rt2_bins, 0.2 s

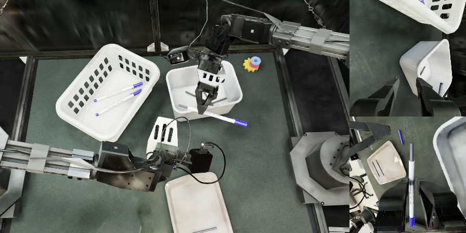R 139 -114 156, -51 27 -81, 77 -27 -58, 8. L 95 -21 134, 64 -18 -74, 72 -20 67, 24. Camera -154 -27 796, 40 -2 -92, -5 -100 1

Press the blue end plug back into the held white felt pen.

0 128 128 128 128 128 128 255 117 132 115 133 154 136 134
